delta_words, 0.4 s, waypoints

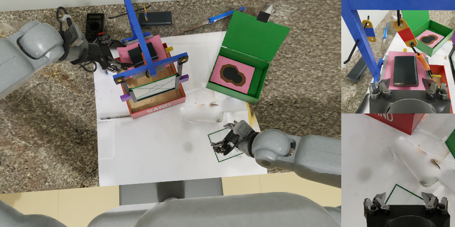R 173 1010 170, -30 92 26, 64 0 77, 81. L -134 818 392, 62 73 28, 40 0 -91, 73. Camera 1044, 0 97 24, 100 0 0

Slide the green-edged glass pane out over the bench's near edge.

R left 2 down 4 away 1 tipaway 0 open 1 L right 0 tipaway 0 open 1
